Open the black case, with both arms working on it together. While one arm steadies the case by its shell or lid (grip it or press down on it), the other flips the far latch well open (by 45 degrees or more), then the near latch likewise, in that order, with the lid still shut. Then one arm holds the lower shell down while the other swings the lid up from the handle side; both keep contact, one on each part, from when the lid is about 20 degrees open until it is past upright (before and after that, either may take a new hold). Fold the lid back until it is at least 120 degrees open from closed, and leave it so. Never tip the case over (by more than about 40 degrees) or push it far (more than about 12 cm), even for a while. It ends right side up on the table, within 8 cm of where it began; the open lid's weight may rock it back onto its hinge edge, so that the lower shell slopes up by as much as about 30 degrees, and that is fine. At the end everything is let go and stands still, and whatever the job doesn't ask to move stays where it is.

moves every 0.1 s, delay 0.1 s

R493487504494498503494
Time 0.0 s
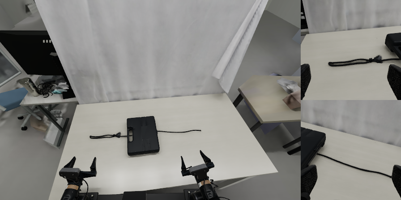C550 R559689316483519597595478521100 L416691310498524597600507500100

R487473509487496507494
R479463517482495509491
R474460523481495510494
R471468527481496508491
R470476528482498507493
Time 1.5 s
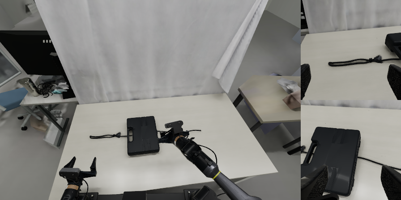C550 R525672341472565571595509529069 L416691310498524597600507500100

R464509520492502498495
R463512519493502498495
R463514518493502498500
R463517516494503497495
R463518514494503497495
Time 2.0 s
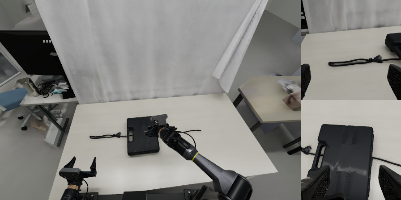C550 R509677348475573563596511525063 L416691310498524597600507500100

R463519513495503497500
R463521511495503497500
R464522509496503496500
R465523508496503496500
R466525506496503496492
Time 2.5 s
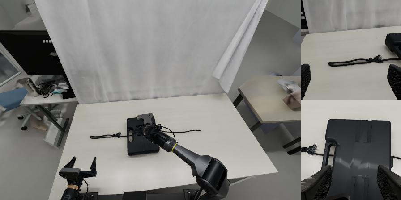C550 R493686352480579558597509521060 L416691310498524597600507500100

R466526505497503496492
R467527503497503496500
R468528501497503496500
R469529500498503496500
R471528499498503496500
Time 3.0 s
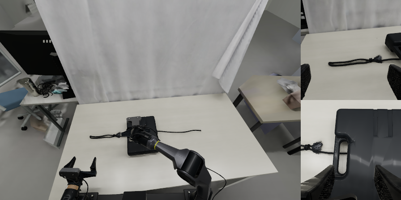C550 R479697352486583554598506517052 L416691310498524597600507500100

R480520499499502497500
R485517499500502497492
R487514499500502497492
R488513499501502497500
R489512499500502498500
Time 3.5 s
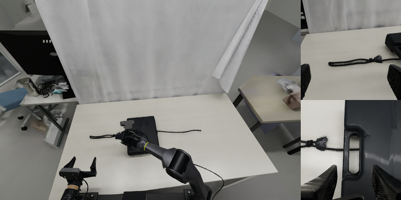C550 R470707351490585552599503514045 L416691310498524597600507500100

R492510499
R493508500
R494507499501501498500
R494506499
R495506500
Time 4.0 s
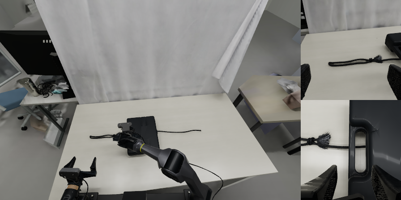C550 R467710350491585551599503512045 L416691310498524597600507500100

R495506500501501498500
R497504501
R499502501
hold
hold
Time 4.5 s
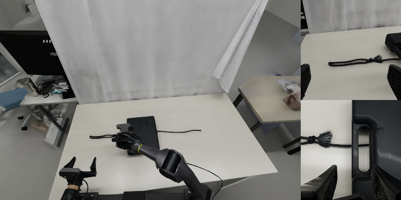C550 R466712350492586551599502512045 L416691310498524597600507500100

hold
R499508513501500498488
R497517524501500498488
R497522528501500498494
R500525528500500498495
R500525527501500499495
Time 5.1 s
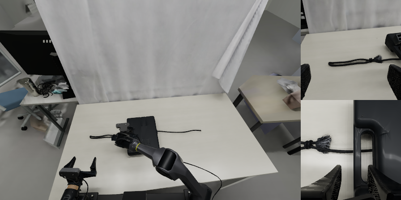C550 R464718355495586551599500511033 L416691310498524597600507500100

R499522522
R498519518
R498516516
R498514516
R499509512 L503496502495502503500
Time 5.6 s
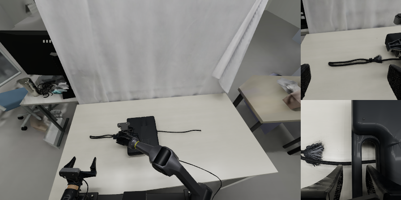C550 R464727361496586551599499510030 L416691310498524597600507500100

R500504509 L505493505490504507500
R500500506501499501470 L508489508486506509492
R500498506501499501470 L510487511485508509492
R500498504501492501485 L512488514485509508492
R499498503501485501486 L513490516485510508500
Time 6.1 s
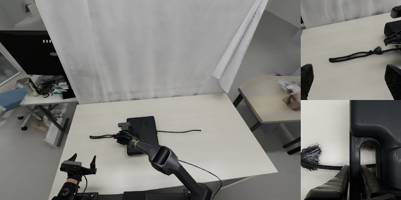C550 R464730362496586551599499511014 L417688313500539592598516493092

R500498502501480501486 L514492519486511507494
R501498502501478501486 L515493521486512507495
R502498501501478501490 L516494524486514505493
R503497502501478501490 L516495526487514505495
R502497503501484501490 L518497528488515504493
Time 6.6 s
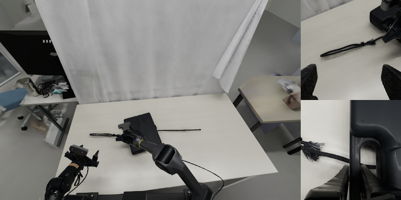C550 R465730362484586548594499534014 L422685322508558581594523474082

R501497504502491502490 L519499530488515503495
R500497504502496502515 L520503533488516502493
R500497503501498502515 L521504535489517502495
R500482503501498501513 L521507537490517501493
R502467503 L520509538491517500495
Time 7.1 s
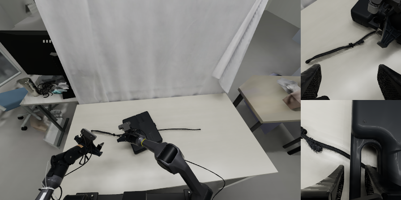C550 R464730362478586547590499544027 L429687335521572566584521451072

R502468503 L515508526494512499500
R509465506 L515509526495512498495
R517467508499501503500 L516512529495513497495
R518473508 L514511527495512497500
R527480511497501502494 L514512525496511497495
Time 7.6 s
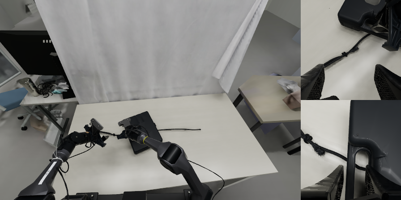C550 R466719363477586546589499545028 L434692348532578554574515434064

R535487512496500502494 L514513524497511496495
R542490514496500502500 L515515526497512496500
R533492511497500502500 L512510520498509496500
R531492512497500503493 L512511519498509496495
R532492513497500504493 L512514520498509495495
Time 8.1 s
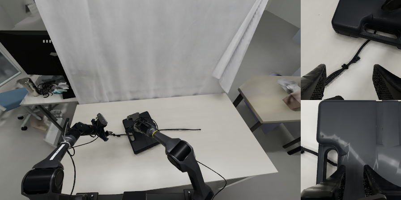C550 R480715369477588542590502544022 L438699358541579546564511424059

R537492515496500504500 L514518524498511495500
R530493512497500504500 L511513518499508496500
R530498512496500504491 L511513518500508495495
R533504511493500504491 L512515519500509494495
R536507511492500504500 L513519522500510494500
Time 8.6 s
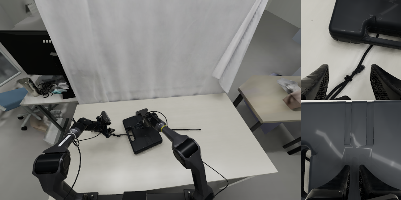C550 R492714375474589537590508544010 L441706366548578540556507417053

R529506509493500503500 L511514516500508495500
R518512505494500503493 L510514514500507495495
R508516502495500503493 L510513513501507495495
R504517502496500503500 L510514514501506494500
R503516501497500502500 L509512512501506495500
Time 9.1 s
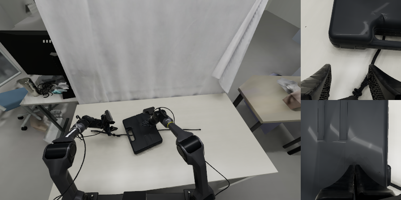C550 R501718378471591529589514542000 L443715373555576534547505412047

R504514502497501502500 L508509510501505495500
R504511503 L507505507500504496500
R504509501 L506501504500502496500
R504509499 L505498501500501497500
R505511497 L504496500500501497500
